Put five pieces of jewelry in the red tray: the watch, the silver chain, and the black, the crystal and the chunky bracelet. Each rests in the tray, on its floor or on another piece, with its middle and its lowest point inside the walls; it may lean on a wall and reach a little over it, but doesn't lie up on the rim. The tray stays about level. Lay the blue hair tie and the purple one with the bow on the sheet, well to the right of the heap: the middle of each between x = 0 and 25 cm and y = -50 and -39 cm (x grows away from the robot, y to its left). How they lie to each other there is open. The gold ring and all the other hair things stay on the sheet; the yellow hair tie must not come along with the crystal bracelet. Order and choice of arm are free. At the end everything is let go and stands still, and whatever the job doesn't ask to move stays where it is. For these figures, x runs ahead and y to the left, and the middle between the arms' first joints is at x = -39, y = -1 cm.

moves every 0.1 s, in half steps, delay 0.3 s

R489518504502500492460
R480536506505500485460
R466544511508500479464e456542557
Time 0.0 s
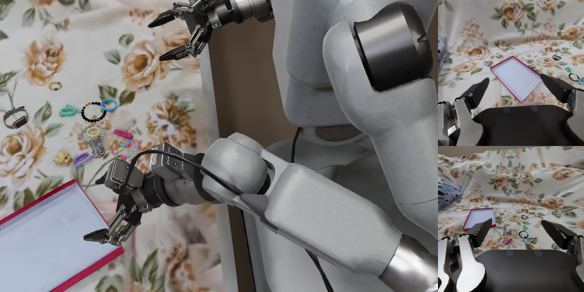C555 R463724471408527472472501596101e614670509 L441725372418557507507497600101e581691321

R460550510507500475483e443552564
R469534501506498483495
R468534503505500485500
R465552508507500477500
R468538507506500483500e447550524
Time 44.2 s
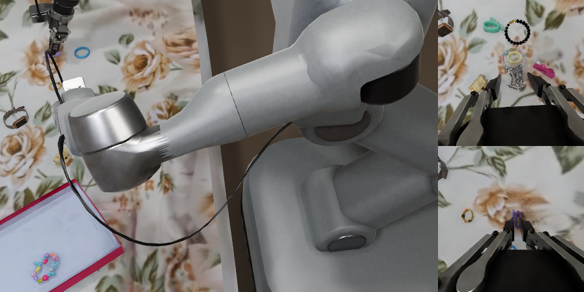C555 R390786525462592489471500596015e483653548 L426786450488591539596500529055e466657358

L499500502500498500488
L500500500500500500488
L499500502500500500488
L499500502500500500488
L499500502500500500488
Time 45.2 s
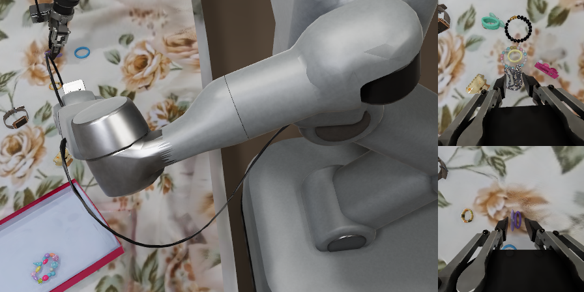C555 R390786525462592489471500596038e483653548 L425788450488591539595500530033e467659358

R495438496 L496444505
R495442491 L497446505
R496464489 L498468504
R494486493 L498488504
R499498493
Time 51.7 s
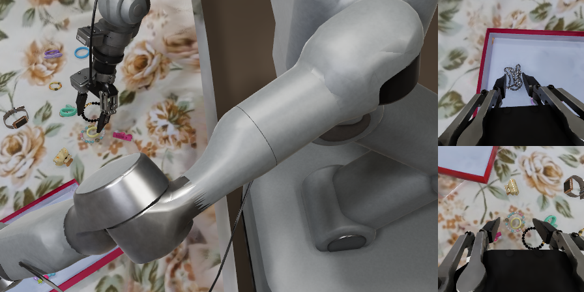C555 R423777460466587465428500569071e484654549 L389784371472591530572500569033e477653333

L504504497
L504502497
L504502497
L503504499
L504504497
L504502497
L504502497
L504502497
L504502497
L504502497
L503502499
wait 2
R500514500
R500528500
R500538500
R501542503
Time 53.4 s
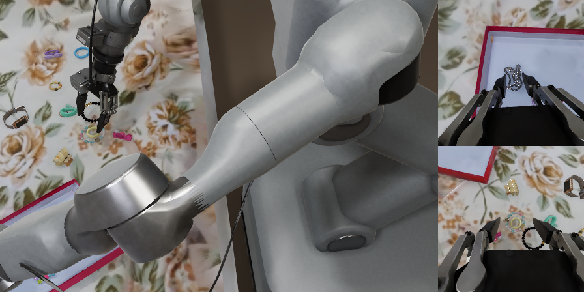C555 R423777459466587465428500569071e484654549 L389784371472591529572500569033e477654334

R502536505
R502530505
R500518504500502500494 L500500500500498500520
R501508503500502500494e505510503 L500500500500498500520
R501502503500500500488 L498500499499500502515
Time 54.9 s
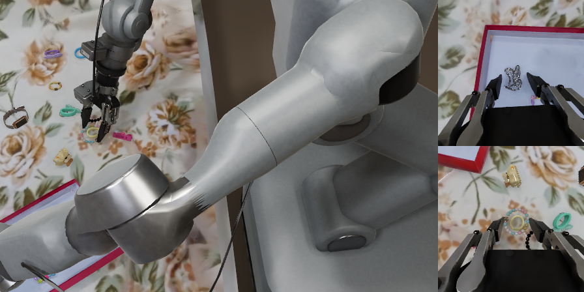C555 R424787459466587465428500569056e483659546 L389784371472592529572500569052e477653333

R497468496 L500468504
R496488498 L500488504
hold
hold
hold
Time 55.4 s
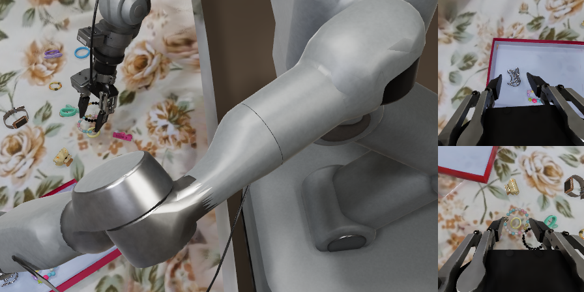C555 R423777459466587465428500569056e485655549 L389773371472591529572501569052e478646329

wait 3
R498492477 L515488492503494504500
R494486455500498500500 L531478486504488506500
R491480430497494501500 L549470485506484507500
R487480428497494501500 L555466495506484507500
R487482428500494500500 L559466492507484508500
R489488457 L539478503505492504500
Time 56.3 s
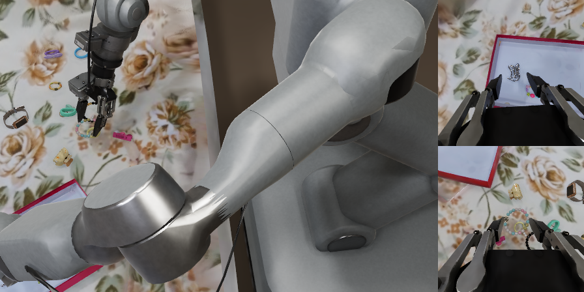C555 R423776454466587465428500569056e482656547 L393770367467590527567502574052e483643322

R490490456 L538478500505492504500
R489494444500498500500 L544468492505486509500
R488490422497494501500 L557466482507482510500
R491494454 L542476500506490505500
R490498456500496500500 L538474498505490504500
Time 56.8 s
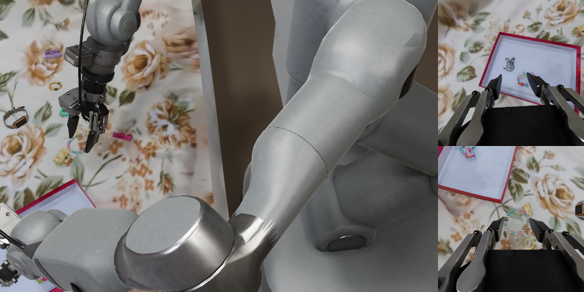C555 R421773439468587464425500567056e475658539 L403763363457587525557504582052e496639309

R488502441e465500448 L544466487505484509500
R487496423500496500500e461502437 L555464486507482510500e582504461
R488498455 L541478497505490504500e556506475
R487502456502496501500 L538478498504490506500
R485504442 L545468488505484509500
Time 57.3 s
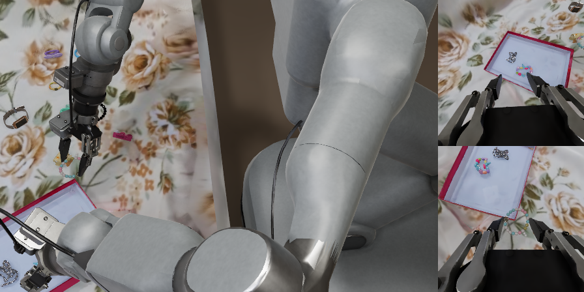C555 R419772425469587462423501564056e469660529 L413757359449583522545505589052e511637300

R487500423499496502500 L560468484507482510500
R491502454e477492454 L542480495505490504500
R492522470500498500500e481494456 L545482494505490504500
R488542470 L550468484505482509500
R492550461 L561468482505480509500
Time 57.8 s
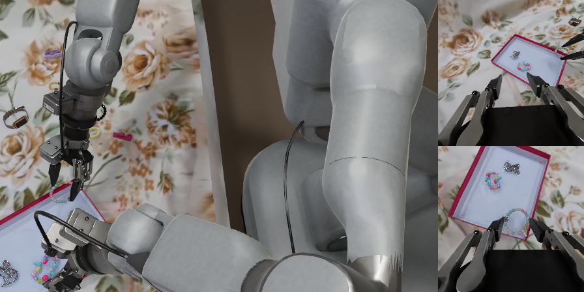C555 R417771408470587461421500561056e462662516 L425748354439578517531504595052e530637294

R497544479 L557470491506484507500
R497534496 L548476492504488506500
R498526504 L538480494504490506500
R503520499 L531486495503492504500
R503516499e497498488 L525490494503494504500
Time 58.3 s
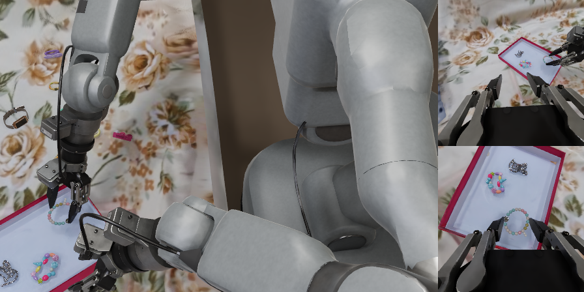C555 R415779401470587460420500560056e459665506 L436741350432573510517502599052e545636292

R500512500e494494489 L516494499
R498506499 L516498499502496501500
L512494497
L515494496500496500500
L512494497501496503500
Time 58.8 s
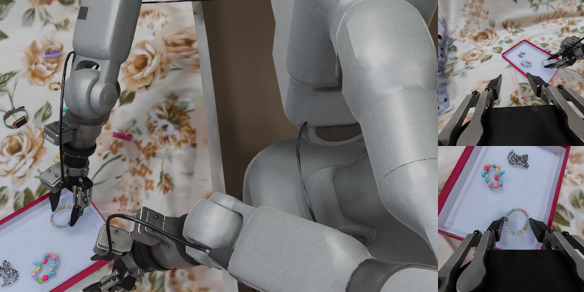C555 R415784401470587461420500560056e459666504 L443737348429570506509501600052e555635292

L513494500501496503500
L514498498
L508498502
hold
hold
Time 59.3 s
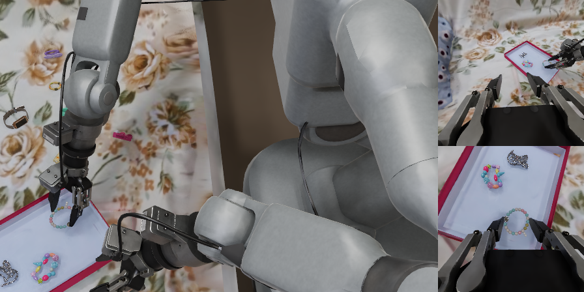C555 R415784401470587461420500560056e459666503 L446735346427569504506500600052e559634292

hold
hold
R500500500500498500515
R500500500500498500515
R497500501500500500511
R497498501
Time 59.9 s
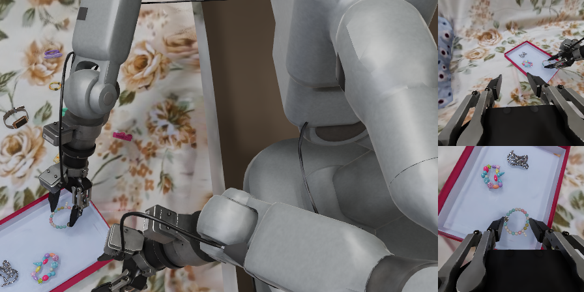C555 R415784401470587461420500560058e459666503 L447735346427569504505500600052e560634293

hold
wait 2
R499478502500502500500
R499456502500506500500
R502440525499508502508
R506436549500510500508
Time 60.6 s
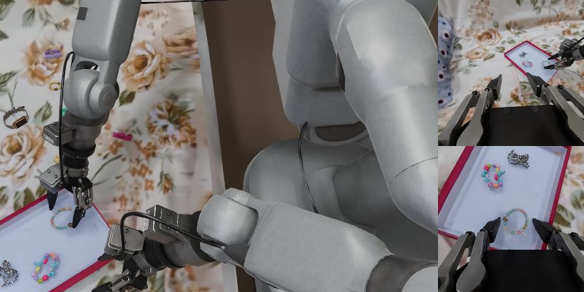C555 R415783401471587461420500560070e459665504 L447735346427569504506500600052e560634293

R510464569500510500506
R510488564497508501500
R512506568500508500500
R512508569501508498500
R514506569501508498500
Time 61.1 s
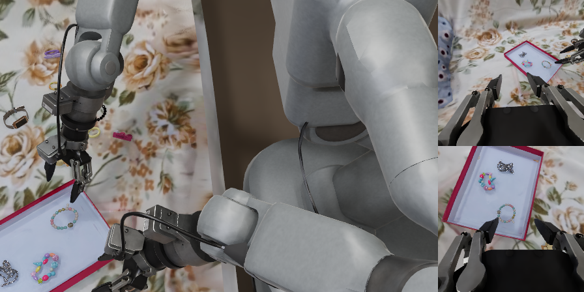C555 R415772410467587463425500566078e461659515 L447735346427569504506500600052e560634293

R512508569500508500500
R512508569500508500500
R515510571501508498500
R514508569501508498500
R512508568500508500500
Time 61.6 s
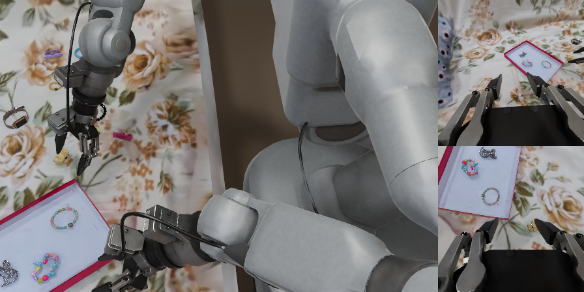C555 R417773430464587466431500573078e468657529 L447735346427569504506500600052e560634293

R512508569500508500500e543504549
R513510570501508498500e546504548
R512506568501508498500
R510504569500508500500
R510506569500508500500
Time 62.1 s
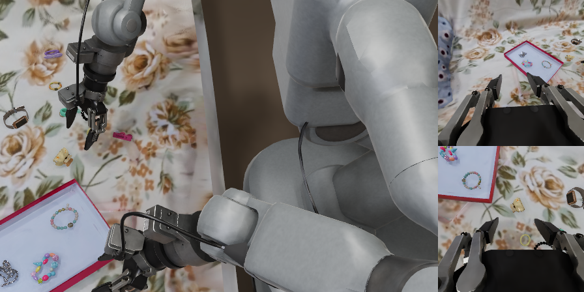C555 R419775449462587469437500578078e476655541 L447735346427569504506500600052e560634293

R512510563500508500500
R509506551500506500500
R510506540501504498500
R507504532e526504519
R505504527500502500500e525506516
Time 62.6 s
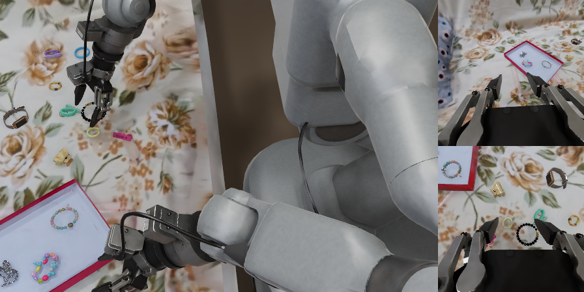C555 R420776466459587472443500582078e485653550 L447735346427569504506500600052e560634293

R505504518
R503502512500502500500
R501500512
R502500514500502500500
R502502514
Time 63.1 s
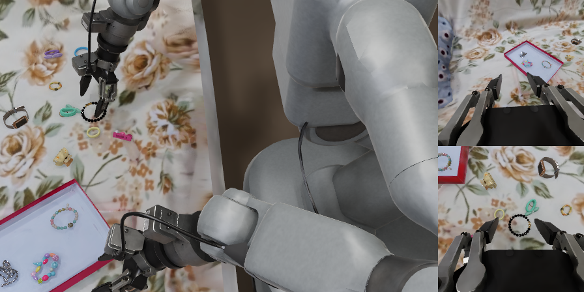C555 R422777473459587473445500584078e490653554 L447735346427569504506500600052e560634293

R504502515498502499500
R503502512
R502504510
R503504504
R503504504
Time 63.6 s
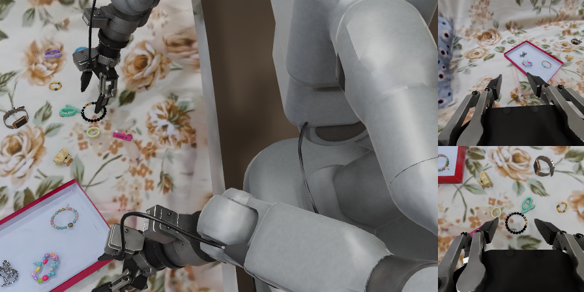C555 R422777476459587473447501585078e492652555 L447735346427569504506500600052e560634293

R503502504
hold
hold
hold
hold
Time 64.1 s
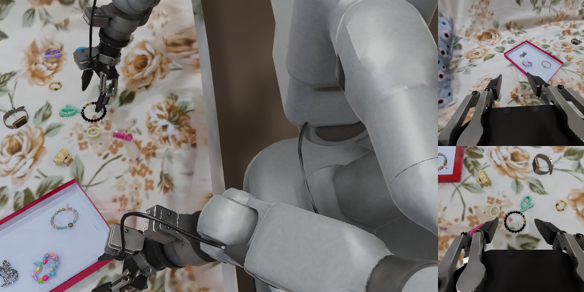C555 R422777477459587473447501585078e492652555 L447735346427569504506500600052e560634293

R503514499
R503530499
R503540499
R501540503
R501534503
R501530503
R500516500502502501494
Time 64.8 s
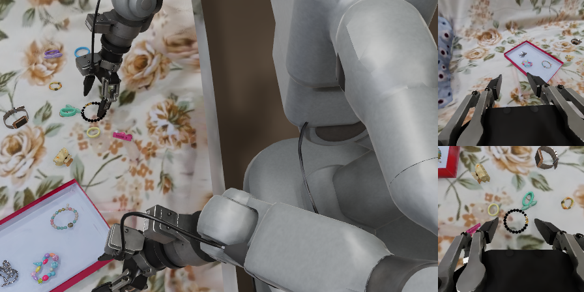C555 R422783476459587473447501585078e491655554 L447735346427569504506500600052e560634293

R500506500502502501494
R499500497500500500488
R500500496500500500488
R499500497500500500488
R499500497500500500488
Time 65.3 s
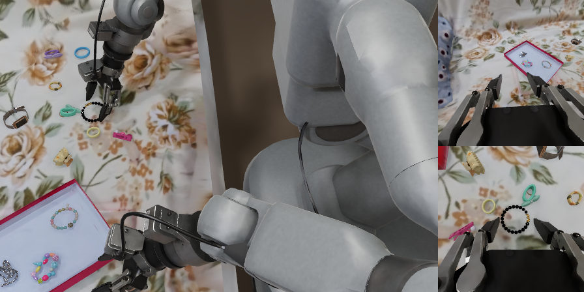C555 R422787477458587474447500585072e489657552 L447735346427569504506500600052e560634293

R501500498500500500488
R501500498500500500494
R501500498500500500494
R501478498500500500494
R501456498500500500504
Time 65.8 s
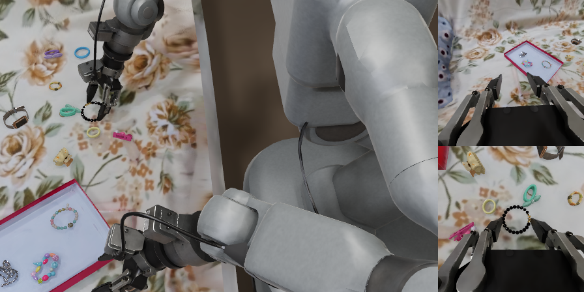C555 R422787477458587474447500585062e489657552 L447735346427569504506500600052e560634293

R495446497
R494446493e524486520
R496466494e518496513
R496488494
hold
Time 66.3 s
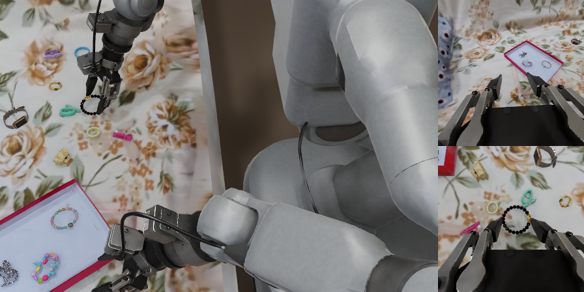C555 R423780477459588475447500585063e491654554 L447735346427569504506500600052e560634293

hold
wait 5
R501494478500498500500
R503490457
R505484432498496499500
R504482425498494499500
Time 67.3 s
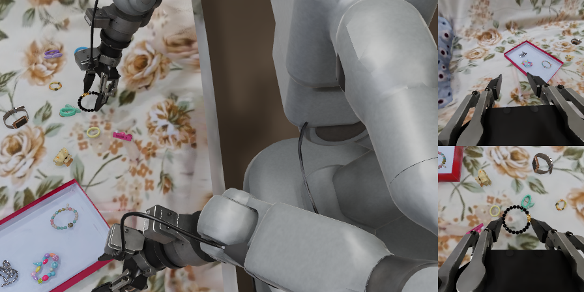C555 R422777476458587475447499585063e493654555 L447735346427569504506500600052e560634293

R502480426497494501500
R502482426497494501500e478524476
R504486425e478526472
R507488424498496499500
R508492451
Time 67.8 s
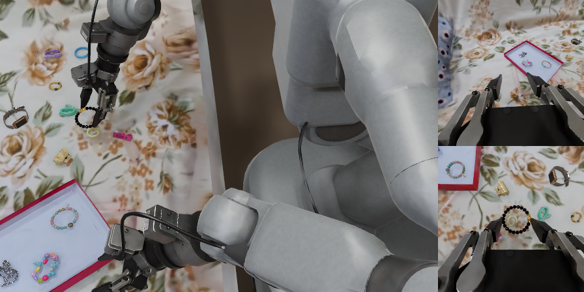C555 R423774461459587473444500583063e487657550 L447735346427569504506500600052e560634293

R505494452500496500500
R504494440
R504492420498494499500
R503496455
R501498461500498500500
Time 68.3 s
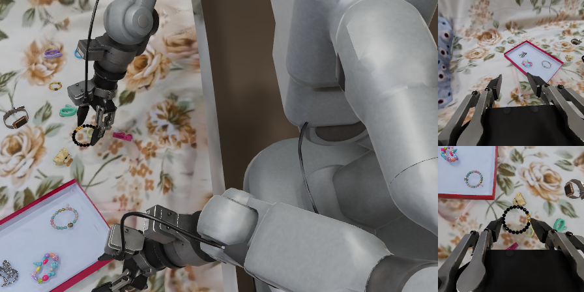C555 R424773448460587472442500581063e482661544 L447735346427569504506500600052e560634293

R500500443500498500500
R506498421499494502500
R503500457
R504500458
R501502445501498498500
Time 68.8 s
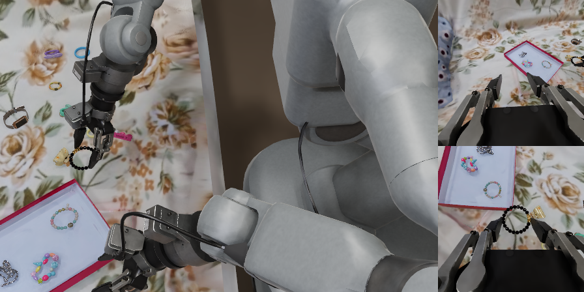C555 R425771430461587470439500579063e474666534 L447735346427569504506500600052e560634293

R506498421498494499500
R498500457
R502502459500498500500
R502502444501496498500e475502449
R505498423e472502436
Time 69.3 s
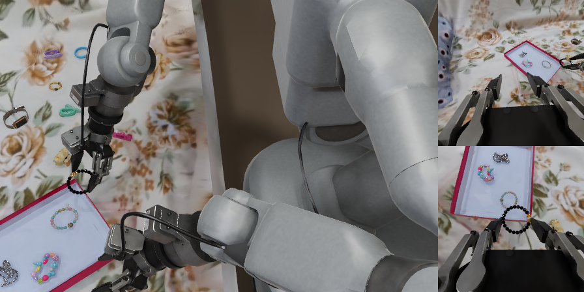C555 R426771415462587468436500577063e469670523 L447735346427569504506500600052e560634293

R497498459
R498502462499498502500
R500504445500496500500
R505500427
R500500458
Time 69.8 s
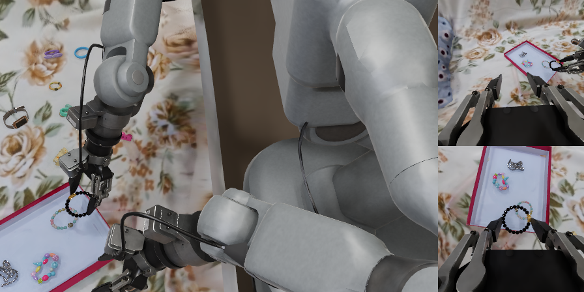C555 R427771402464587467434501575063e464672511 L447735346427569504506500600052e560634293

R498516471502498501500e490498464
R499530473e492502461
R501530470
R498526481
R501522485
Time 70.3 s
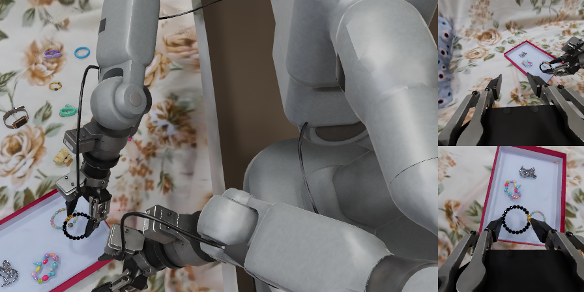C555 R427773389464587467432500573063e462674501 L447735346427569504506500600052e560634293

R500520491
R501518498
R501518503
R500516500
R501516498
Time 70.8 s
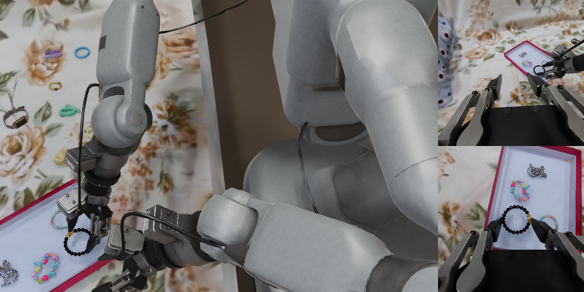C555 R427778384464587467432500573063e462676494 L447735346427569504506500600052e560634293

R500518500
R502512501
R502506501
hold
hold
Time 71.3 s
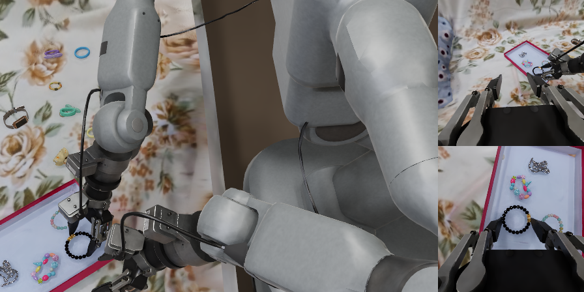C555 R427782384464587467432500573063e463678493 L447735346427569504506500600052e560634293

R502500501498498499515
R502500501498498499515
R498500504500500500511
hold
hold
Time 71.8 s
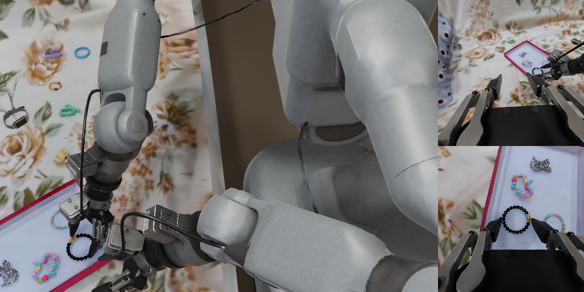C555 R428782384465587466431501573065e463678493 L447735346427569504506500600052e560634293

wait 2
R499478502500500500494
R498458504500502500494
R480446528499502502494
R466444553
R457468568
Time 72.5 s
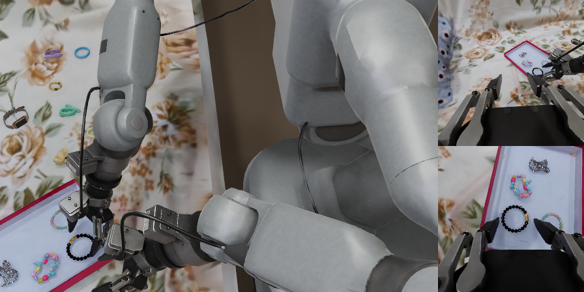C555 R428782385465587466431500573075e463677494 L447735346427569504506500600052e560634293

R461488559500502500500
R465502561
R464504563
R462504566500502500500
R460504565
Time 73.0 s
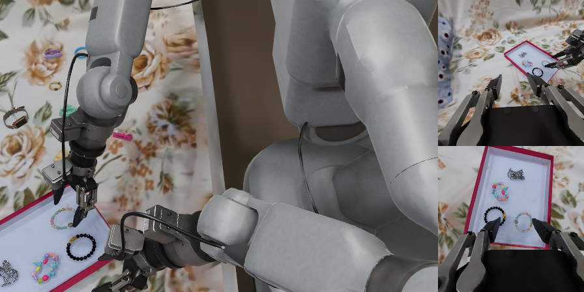C555 R419772398464587467433500574070e462669506 L447735346427569504506500600052e560634293

R460506567502504501500e503474532
R458504566e502472529
R460504567
R457504568500504500500
R459506569
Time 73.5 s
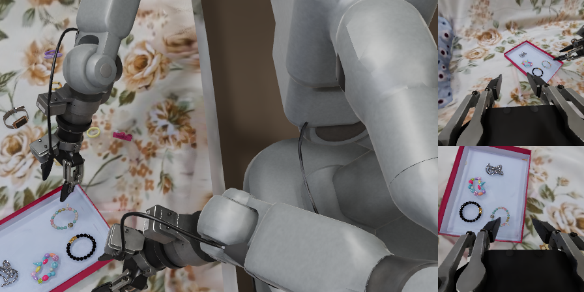C555 R411773412464587467433501575070e463665515 L447735346427569504506500600052e560634293

R458504566
R457504568
R457504568502504501500
R458504571
R460504567
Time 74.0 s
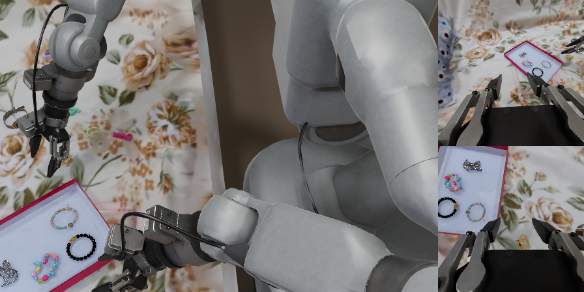C555 R401774429464587467434501575070e465660523 L447735346427569504506500600052e560634293

R456504570
R456504570502504501500
R458504571
R460504567500504500500
R459504569
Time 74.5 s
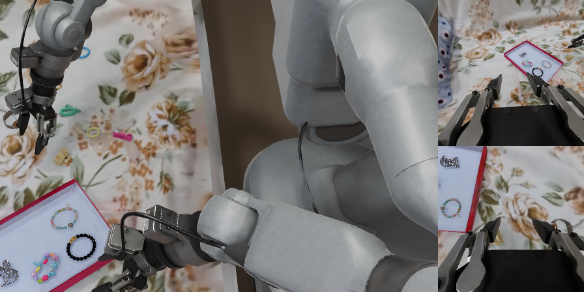C555 R391775445463587468435501576070e467657528 L447735346427569504506500600052e560634293

R472502546
R474502541
R477502535
R472502545502504501500
R478500538
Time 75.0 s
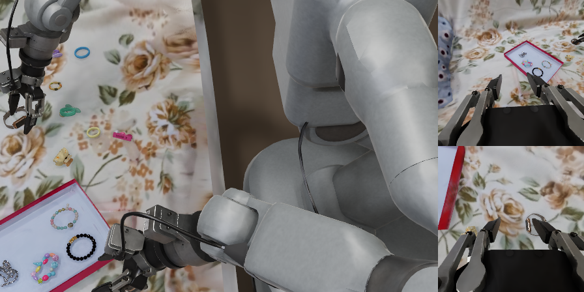C555 R383776458462587469437501578070e468656530 L447735346427569504506500600052e560634293

R485500528
R488500521
R490502517
R490502517
R491500515
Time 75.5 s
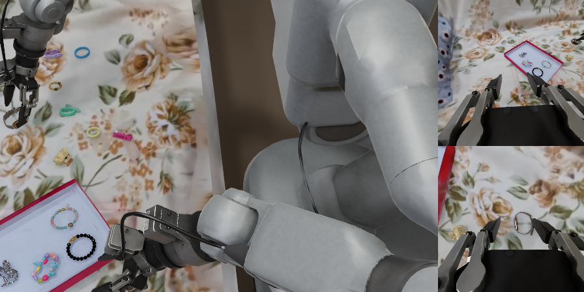C555 R378776466462587469438501578070e468656530 L447735346427569504506500600052e560634293

R493500514
R491500514
R491502515
R493500510
R498500504e495492497
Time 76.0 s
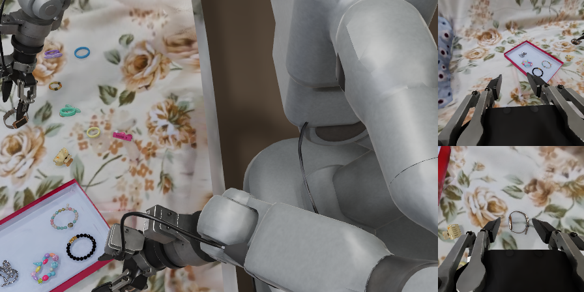C555 R376776469462587469438501578070e468656530 L447735346427569504506500600052e560634293

hold
hold
hold
hold
R500514500
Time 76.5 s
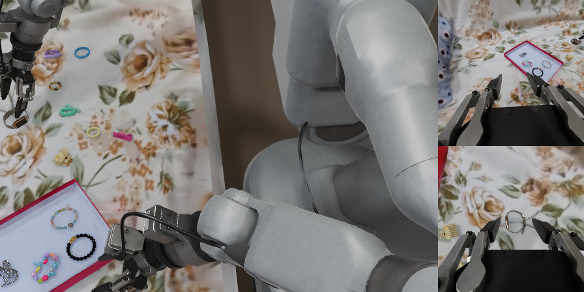C555 R375777471462587469438500578070e467655530 L447735346427569504506500600052e560634293

R499528502500496500500
R505540504
R502542510502498501500
R503538508
R504534506
R502520505501500498494
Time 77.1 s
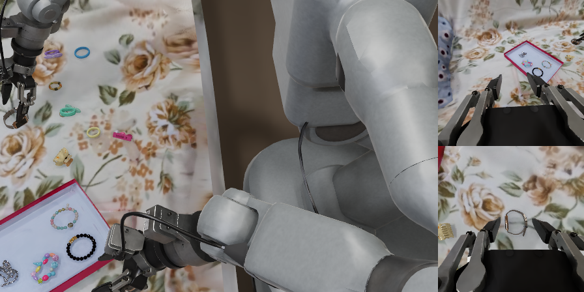C555 R375781470462587468436500577069e466658527 L447735346427569504506500600052e560634293

R501508503501500498494
R500502504500500500488
R500502504500500500488
R500502504500500500488
R502504505500500500488
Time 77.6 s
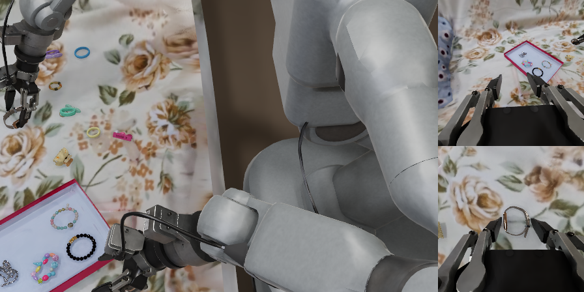C555 R375786471462587468436500577063e466661525 L447735346427569504506500600052e560634293

R502504505500500500488
R502504505501500498488
R503504504503500499494
R503504504502500501494
R503482504500500500494
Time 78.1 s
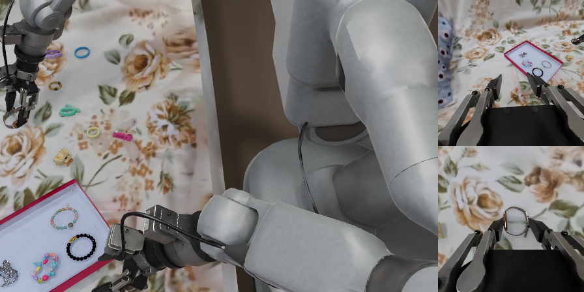C555 R375786471462587468436501577055e466661525 L447735346427569504506500600052e560634293

R502460505500500500504
R496448503
R499450497
R502470496
R499488497e506502507
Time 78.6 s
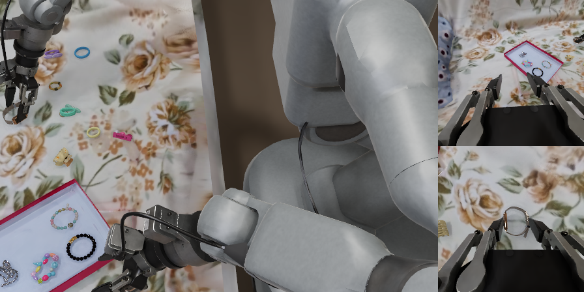C555 R375781472462587468436500577055e467658527 L447735346427569504506500600052e560634293

Re505508504
hold
hold
hold
hold
